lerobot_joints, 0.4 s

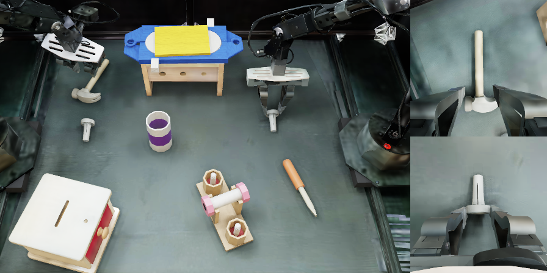R joints -40 10 36 18 56 40, 129 -214 28, -30 1 -95, 1 100 1, 29. L joints 45 -8 46 12 39 -35, 228 275 69, 25 -8 -96, -34 -94 -1, 39. Camera -500 -11 857, 55 -3 -84, -2 -100 2
{"right_j1.pos": -39.8, "right_j2.pos": 9.7, "right_j3.pos": 35.8, "right_j4.pos": 17.8, "right_j5.pos": 55.9, "right_j6.pos": 40.3, "right_grip.pos": 47, "left_j1.pos": 44.8, "left_j2.pos": -8.2, "left_j3.pos": 45.8, "left_j4.pos": 12.5, "left_j5.pos": 38.7, "left_j6.pos": -34.6, "left_grip.pos": 62}

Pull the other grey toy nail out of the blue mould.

{"right_j1.pos": -39.6, "right_j2.pos": 10.0, "right_j3.pos": 36.1, "right_j4.pos": 17.7, "right_j5.pos": 55.8, "right_j6.pos": 40.6, "right_grip.pos": 76, "left_j1.pos": 44.8, "left_j2.pos": -8.2, "left_j3.pos": 45.8, "left_j4.pos": 12.5, "left_j5.pos": 38.7, "left_j6.pos": -34.6, "left_grip.pos": 64}
